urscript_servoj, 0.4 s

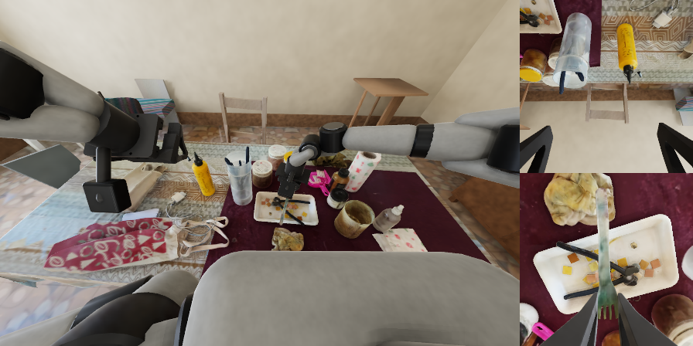R joints -64 41 -76 -104 -20 -14 -72, 416 -41 189, -11 6 -99, 37 93 2, 16. L joints 59 89 124 -126 35 -71 -99, 314 254 442, 55 -5 -84, 5 100 -3, 89. Torso joints 709. Base. Camera 63 59 649, 69 0 -72, 1 -100 0
servoj([-1.1197, 0.7134, -1.3184, -1.8103, -0.3512, -0.2403, -1.2552]) # right
rq_move(209) # right
servoj([1.0384, 1.5596, 2.1686, -2.1959, 0.6037, -1.2429, -1.7300]) # left
rq_move(2) # left
set_torso([0.709])
set_base([0.000, 0.000, 0.0000])

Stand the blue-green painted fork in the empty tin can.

servoj([-1.2547, 0.9645, -1.3809, -2.0001, -0.4459, -0.2440, -1.1898]) # right
rq_move(255) # right
set_base([0.000, 0.000, 0.0003])
